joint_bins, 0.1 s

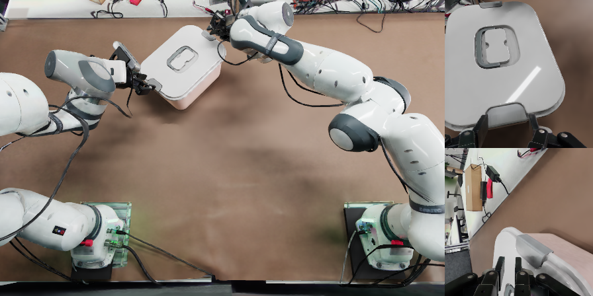R joints 40 61 -2 -53 53 158 25, 727 97 203, 39 71 -59, -27 -53 -81, 15. L joints -18 -6 -2 -146 -70 161 93, 494 328 201, 36 -46 -81, -78 -63 1, 51. Camera -46 37 1051, 32 2 -95, 0 -100 -2

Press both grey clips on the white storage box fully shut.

129 114 125 114 125 126 131 169 132 119 128 123 135 124 123 255
